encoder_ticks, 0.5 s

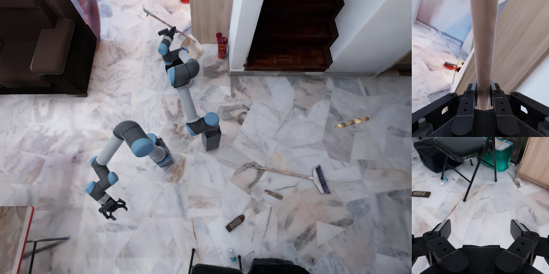R joints -253 -84 122 -124 -40 -95, 440 -579 625, 72 27 -64, 35 -94 0, 85. L joints 3 -45 76 -197 -126 -24, -854 220 761, -82 54 -19, 39 77 51, 16. Camera 603 -21 2149, -30 11 -95, 34 94 0
-825,1089,3433,636,1592,971,85,2082,1531,2912,-199,620,1778,16

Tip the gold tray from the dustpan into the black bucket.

-825,1089,3433,636,1592,971,85,2080,1526,2924,-205,622,1779,0
